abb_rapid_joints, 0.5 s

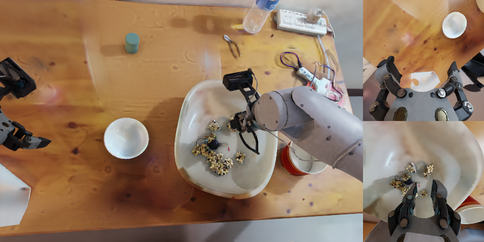R joints -36 -60 23 -89 -36 38 73, 438 -113 73, 21 7 -97, 27 -96 -1, 36. L joints 95 -34 -102 -102 30 -41 -56, 392 391 187, 42 -39 -82, -69 -73 0, 121. Camera 142 205 874, 34 -19 -92, -4 -98 18
T_ROB_R: MoveAbsJ [-35.8,-59.7,22.7,-88.9,-35.7,37.8,73.1], vmax, fine, tool0;
T_ROB_R: g_MoveTo 36.3;
T_ROB_L: MoveAbsJ [95.1,-33.8,-101.6,-101.6,30.4,-41.1,-56.3], vmax, fine, tool0;
T_ROB_L: g_MoveTo 120.6;

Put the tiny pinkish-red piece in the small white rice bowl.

T_ROB_R: MoveAbsJ [-36.1,-58.3,21.4,-90.1,-35.1,38.4,73.0], vmax, fine, tool0;
T_ROB_R: g_MoveTo 26.2;
